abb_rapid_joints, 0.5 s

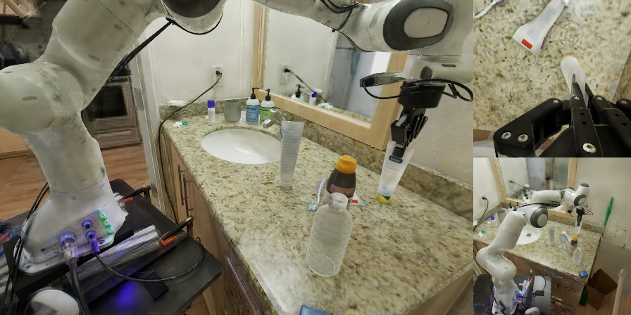R joints -35 45 -13 -64 9 108 55, 556 -516 147, 0 0 -100, 97 -23 0, 7. Camera -97 -567 382, 67 60 -45, 67 -74 1
MoveAbsJ [-34.5,44.6,-13.3,-64.0,9.3,108.4,55.2], vmax, fine, tool0;
g_MoveTo 6.7;

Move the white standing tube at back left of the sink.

MoveAbsJ [-33.3,30.3,-14.1,-77.2,7.3,107.1,54.0], vmax, fine, tool0;
g_MoveTo 0.0;
